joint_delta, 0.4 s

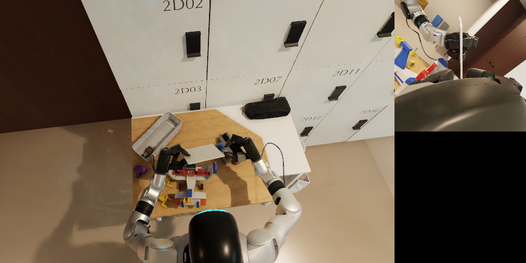R joints -43 -52 61 30 43 -49 -11, 346 -88 249, -7 100 0, 71 5 70, 17, tips -28 71 129, -27 95 124, -56 43 54. L joints -25 37 -30 7 -21 -28 15, 325 46 262, 7 -100 1, 70 6 71, 2, tips 5 81 126, 1 87 128, 43 42 58. Camera -32 39 1115, 47 -3 -88, -7 -100 0

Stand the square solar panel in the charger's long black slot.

R481533507475446532442506t500500500i500500500 L500500500500500500500498t500499500i500501500
